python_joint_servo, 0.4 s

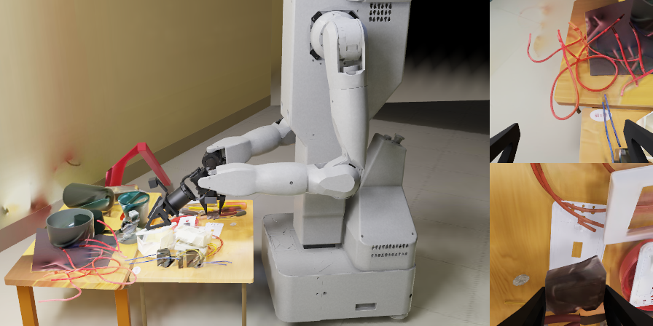R joints -3 -12 38 91 77 -44 86, 397 -14 58, -1 -1 -100, 99 -12 -1, 48. L joints -5 9 0 -97 0 39 1, 603 286 175, 79 7 -60, -2 -99 -15, 89. Torso joints -558. Base. Camera 459 1784 908, -9 -93 -34, -99 10 0
right.servo_j([-0.054, -0.201, 0.661, 1.592, 1.349, -0.770, 1.509])
right.gripper.move(0.048)
left.servo_j([-0.092, 0.152, -0.002, -1.695, -0.006, 0.685, 0.011])
left.gripper.move(0.089)
torso.move(-0.558)
base.move(0.000, 0.000, 0.000)

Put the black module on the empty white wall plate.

right.servo_j([-0.028, -0.159, 0.622, 1.561, 1.377, -0.741, 1.472])
right.gripper.move(0.004)
